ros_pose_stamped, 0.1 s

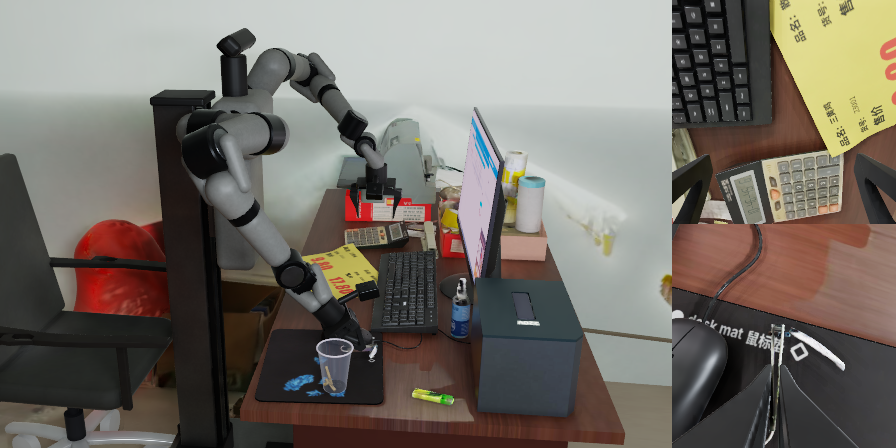R 300 -332 33, 59 17 -79, 26 -96 -2, 5. L 309 183 144, 0 1 -100, -100 1 0, 89. Camera 381 -1758 823, -9 94 -34, 100 9 0
right_pose: {position: {x: 0.3003, y: -0.3321, z: 0.0329}, orientation: {x: -0.938, y: -0.123, z: -0.320, w: 0.051}}
right_gripper: {position: 0.0050}
left_pose: {position: {x: 0.3092, y: 0.1830, z: 0.1442}, orientation: {x: -0.705, y: 0.709, z: 0.000, w: 0.004}}
left_gripper: {position: 0.0893}

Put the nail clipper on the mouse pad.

right_pose: {position: {x: 0.2920, y: -0.3410, z: 0.0201}, orientation: {x: -0.938, y: -0.123, z: -0.322, w: 0.044}}
right_gripper: {position: 0.0000}
